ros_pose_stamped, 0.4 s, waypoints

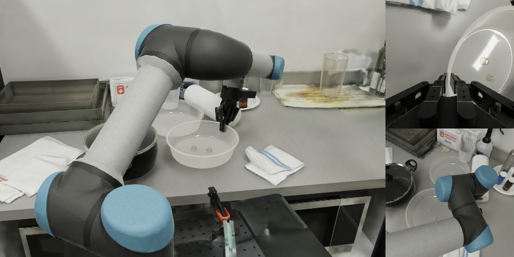R 734 -244 79, -24 19 -95, -67 68 31, 8. Camera -483 -68 734, 88 -4 -47, -5 -100 0
pose: {position: {x: 0.7338, y: -0.2440, z: 0.0792}, orientation: {x: 0.378, y: -0.913, z: -0.136, w: 0.075}}
gripper: {position: 0.0081}

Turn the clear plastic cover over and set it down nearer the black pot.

pose: {position: {x: 0.7324, y: -0.2442, z: 0.0562}, orientation: {x: 0.377, y: -0.913, z: -0.138, w: 0.077}}
gripper: {position: 0.0382}
